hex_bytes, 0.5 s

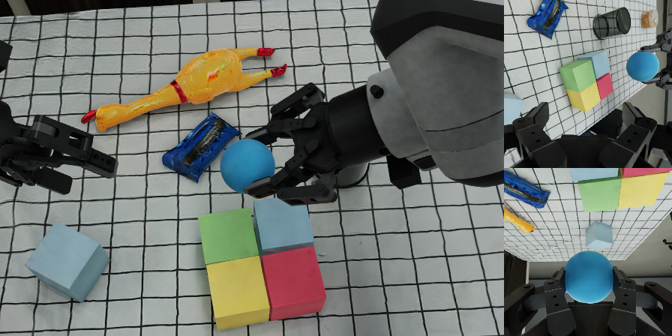R 6 614 321, -82 57 -4, 5 0 -100, 49. L -181 605 301, 69 73 -3, 72 -69 -11, 85. Camera 839, 0 89 46, 100 0 0

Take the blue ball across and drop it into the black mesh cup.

800800800800800800E4B8BD9AAA0B4F18C46DE000
